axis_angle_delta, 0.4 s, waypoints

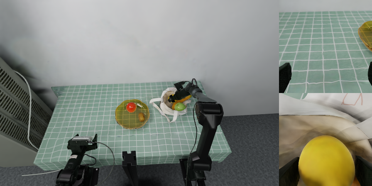R 460 -286 58, 32 26 -91, 40 -91 -12, 70. L 173 285 143, 91 -8 -40, -7 -100 3, 100. Camera -127 5 889, 62 -3 -78, -6 -100 0

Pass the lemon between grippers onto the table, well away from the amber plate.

right position: 0.0 0.5 0.0; rotation: -0.46 0.02 0.89 0.7; gripper: 4.7
left position: 0.0 0.0 0.0
